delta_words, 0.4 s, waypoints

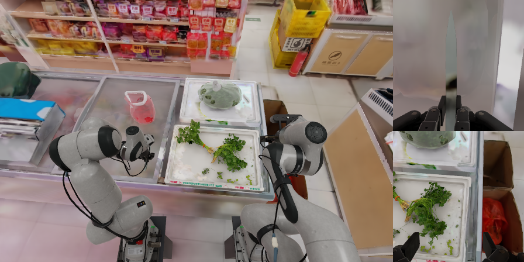R 360 830 497, -1 89 46, 100 1 0, 89. L -336 1219 576, 0 100 -1, 100 0 -9, 18. Camera 1255, 0 83 55, 100 1 0

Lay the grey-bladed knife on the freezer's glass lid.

L up 1 ccw 1 open 29
